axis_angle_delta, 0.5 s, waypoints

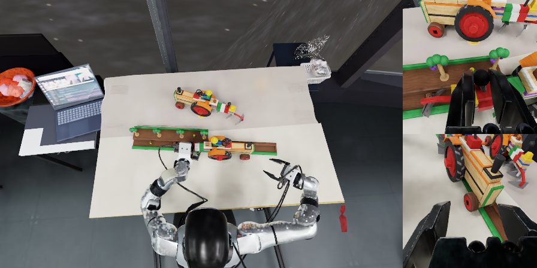R 270 -279 148, 54 76 -34, 84 -49 23, 54. L 389 62 143, 89 -21 -41, -23 -97 0, 17. Camera 77 4 1031, 37 1 -93, -3 -100 -2

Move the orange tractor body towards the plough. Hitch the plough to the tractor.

right position: 0.0 0.0 0.0; rotation: 0.32 -0.33 -0.89 0.1; gripper: 5.5
left position: 0.8 -1.7 0.0; rotation: 0.00 0.02 -1.00 8.4; gripper: 0.2
